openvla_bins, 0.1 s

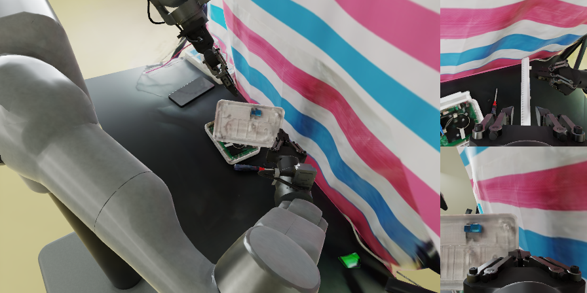R 156 -41 905, 0 -63 78, 99 10 8, 3. L 35 -139 879, 54 78 30, -2 37 -93, 36. Camera 867, 0 -64 -77

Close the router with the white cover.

128 128 128 128 128 128 0 130 131 129 128 128 128 103
